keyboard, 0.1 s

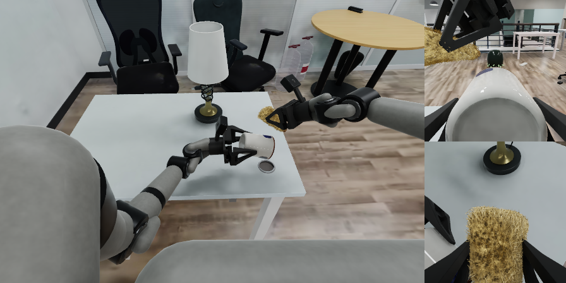R 197 435 527, -57 61 54, 74 11 66, 48. L 123 487 457, 100 -9 0, 0 0 -100, 72. Base. Camera 625, 0 72 69, 100 0 0

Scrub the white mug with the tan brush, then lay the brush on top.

R> a4 r5 s7 i1 q2 j1 x44 L> x41
